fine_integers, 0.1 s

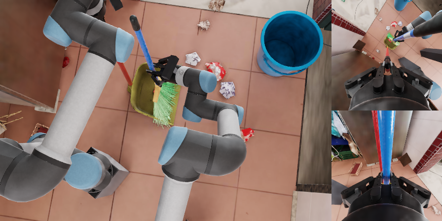R 466 345 -651, -21 80 -57, 97 25 0, 20. L 395 480 -249, 0 -4 -100, -37 -93 3, 14. Camera 148 15 987, 13 11 -99, 63 -78 0
46597,34535,-65119,-13893,-17993,-7277,1987,39531,47986,-24853,30488,-5892,165,1381

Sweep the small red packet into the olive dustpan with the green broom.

46365,35067,-65248,-13882,-18008,-7294,0,39531,47986,-24854,30481,-5920,178,7
